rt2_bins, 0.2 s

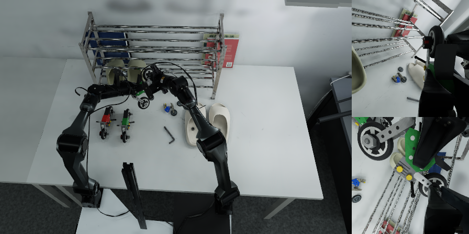R 460 48 330, 62 58 -52, 36 37 85, 15. L 436 95 288, 47 -81 -35, -62 -59 52, 23. Camera -349 -123 1351, 51 4 -86, 6 -100 -1

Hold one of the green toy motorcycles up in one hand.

0 129 128 129 164 168 99 255 128 128 128 128 128 128 255
